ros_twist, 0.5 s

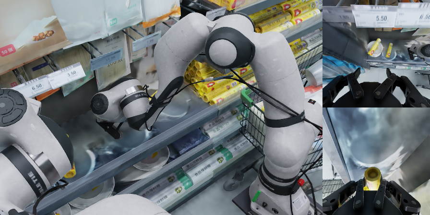R 572 -120 97, 33 -56 -76, 94 21 25, 46. L 353 361 412, 51 1 -86, 2 -100 -1, 89. Camera -264 384 1052, 58 -45 -68, -61 -79 0

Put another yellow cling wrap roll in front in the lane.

right_twist: {linear: {x: 0.037, y: -0.176, z: 0.160}, angular: {x: 0.01, y: -0.68, z: -0.18}}
right_gripper: {position: 0.006}
left_twist: {linear: {x: 0.000, y: 0.000, z: 0.000}, angular: {x: 0.00, y: 0.00, z: 0.00}}
left_gripper: {position: 0.089}
